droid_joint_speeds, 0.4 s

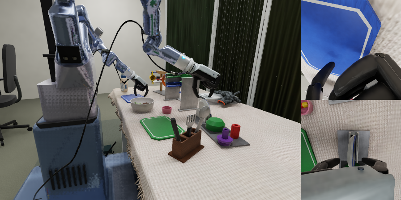R joints 74 -85 21 -86 21 71 -68, 508 -208 111, -1 0 -100, 99 -11 -1, 43, tips -11 66 133, -10 130 139, -16 85 83, -34 84 78, -53 89 76. L joints -19 -94 -31 -109 17 62 72, 328 238 17, -9 -54 -84, 94 23 -26, 54, tips 21 58 129, 23 132 136, 23 85 77, 39 86 69, 57 92 62. Camera 102 -782 286, 27 92 -28, 96 -28 0

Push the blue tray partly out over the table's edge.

[0.00, 0.00, 0.00, 0.00, 0.00, 0.00, 0.00, 0.54, 0.000, 0.000, 0.000, 0.000, 0.000, 0.000, 0.000, 0.000, 0.000, 0.000, 0.000, 0.000, 0.000, 0.000, 0.000, 0.25, -0.05, 0.24, -0.25, 0.32, 0.20, -0.04, 0.51, 0.000, 0.000, 0.000, 0.000, 0.000, 0.000, 0.000, 0.000, 0.000, 0.000, 0.000, 0.000, 0.000, 0.000, 0.000]
